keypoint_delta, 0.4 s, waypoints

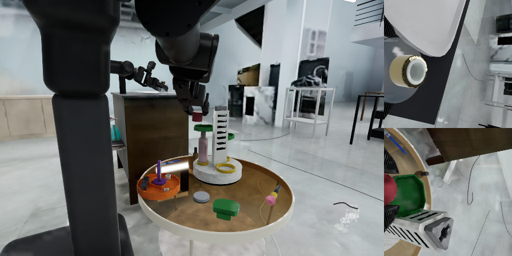R 22 93 722, 18 56 81, 97 2 -23, 39. L -202 27 1436, 54 42 73, 80 1 -60, 65. Camera 377, 0 21 98, 100 -1 0

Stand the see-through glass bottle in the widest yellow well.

R452511574562486501530476494 L500500500489500508512500491
